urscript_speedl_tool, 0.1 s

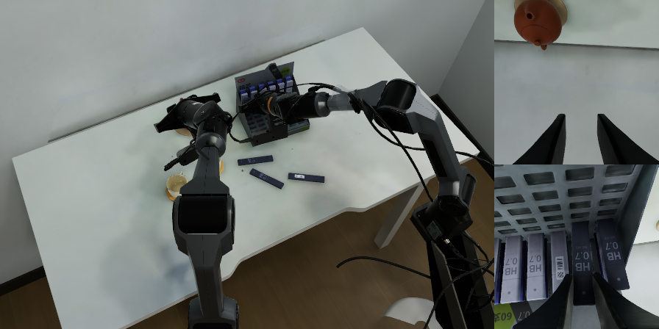R 40 1025 872, -30 66 69, -94 -7 -34, 17. L -163 894 732, -44 62 65, -83 1 -56, 26. Camera 1123, 0 84 54, 100 0 0

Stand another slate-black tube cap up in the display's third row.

speedl(in_tool([-0.007, 0.041, 0.043, 0.24, 0.15, 0.03]), a=5) # right
rq_move(250) # right
speedl(in_tool([0.000, 0.000, 0.000, 0.00, 0.00, 0.00]), a=5) # left
rq_move(191) # left
